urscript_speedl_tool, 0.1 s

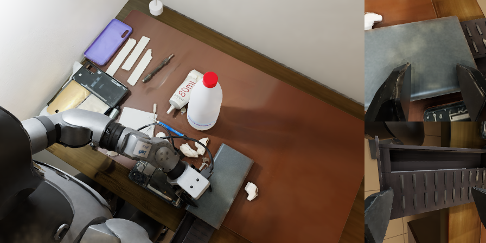R 3 711 -115, -10 86 49, 48 -39 78, 79. L 55 719 43, 59 62 -51, -66 1 -75, 46. Camera 755, 1 95 32, 100 -1 0

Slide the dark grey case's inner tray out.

speedl(in_tool([0.000, 0.000, 0.000, 0.00, 0.00, 0.00]), a=5) # right
rq_move(0) # right
speedl(in_tool([-0.001, 0.001, -0.004, 0.00, 0.00, 0.00]), a=5) # left
rq_move(108) # left
